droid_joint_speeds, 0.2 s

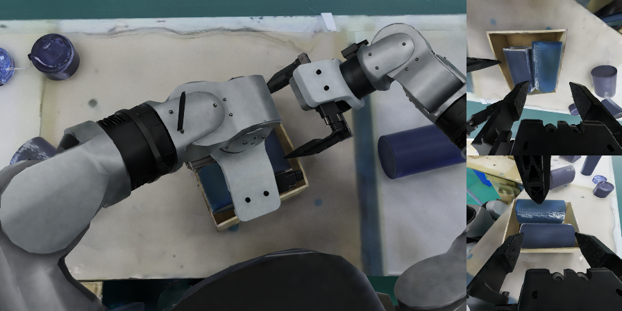R joints -34 -60 31 10 33 -1 73, 250 -110 97, -3 84 -55, 100 4 0, 82. L joints -122 22 -105 4 -18 -10 -71, 228 -24 128, 5 12 -99, -2 99 12, 64. Camera 98 9 717, 21 -8 -97, -35 -94 0

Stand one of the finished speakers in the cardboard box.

[-0.04, 0.00, 0.03, -0.04, -0.07, -0.02, 0.00, 0.00, 0.04, -0.01, -0.03, -0.03, 0.04, 0.03, 0.05, 0.23]
